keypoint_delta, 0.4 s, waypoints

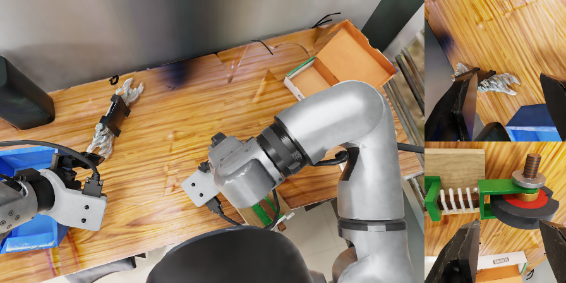R 39 603 164, 7 96 28, -62 -18 76, 52. L -191 553 124, 39 82 41, -29 53 -79, 55. Camera 698, 0 95 31, 100 0 0

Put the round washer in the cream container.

R459505482498501508500490518 L500500500499503496502498503
